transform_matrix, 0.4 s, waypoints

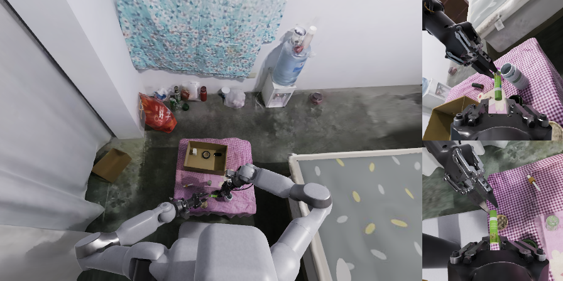R 347 -25 177, -29 50 -82, 94 0 -34, 14. L 342 38 177, 45 -71 -54, -77 0 -64, 28. Camera 78 26 1446, 46 1 -89, 7 -100 2
right matrix: 0.168 0.942 -0.291 0.347 0.866 0.000 0.500 -0.025 0.471 -0.336 -0.816 0.177; gripper: 0.014
left matrix: -0.455 -0.766 0.455 0.342 -0.705 -0.002 -0.709 0.038 0.544 -0.643 -0.539 0.177; gripper: 0.028

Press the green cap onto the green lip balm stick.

right matrix: 0.169 0.942 -0.292 0.347 0.864 0.001 0.503 -0.028 0.474 -0.337 -0.814 0.178; gripper: 0.000
left matrix: -0.456 -0.767 0.452 0.325 -0.701 -0.004 -0.714 0.073 0.549 -0.642 -0.536 0.196; gripper: 0.029
